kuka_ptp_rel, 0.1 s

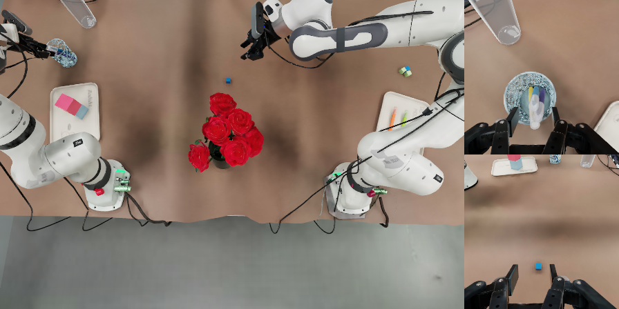R joints -35 43 77 -123 -19 156 -45, 469 -55 233, -1 64 -77, 100 2 0, 50. L joints 27 19 7 -120 -45 139 109, 542 810 125, 36 -27 -89, -65 -76 -3, 52. Camera -158 -11 1122, 23 0 -97, 1 -100 0

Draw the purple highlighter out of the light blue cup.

R: GRIP(49.9)
L: PTP_REL {A1 0.01, A2 -0.09, A3 0.00, A4 -0.14, A5 -0.10, A6 0.18, A7 0.01}
L: GRIP(48.0)
